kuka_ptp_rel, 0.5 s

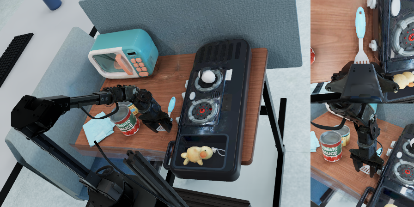R joints -8 -1 46 -12 42 -2, 223 -56 49, 0 -15 -99, 3 -99 15, 35. Camera -172 -512 743, 48 52 -71, 34 -85 -40

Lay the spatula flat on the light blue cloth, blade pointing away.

PTP_REL {A1 0.61, A2 -0.65, A3 -0.56, A4 -0.07, A5 1.79, A6 -0.63}
GRIP(28.1)
